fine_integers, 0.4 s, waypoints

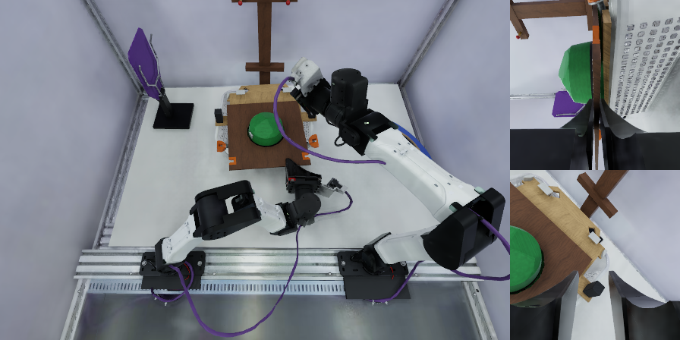R 413 -97 313, 84 48 -24, 53 -68 50, 32. L 287 -67 130, 100 -2 0, 0 4 -100, 5. Camera -117 18 842, 47 4 -88, 0 -100 -4
41336,-9740,31251,21250,12452,19245,3186,28708,-6707,12968,-11649,12418,-11946,485

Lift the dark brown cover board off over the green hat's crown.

41335,-9737,31262,21249,12451,19247,3200,28848,-5677,22394,-11524,12736,-12166,0
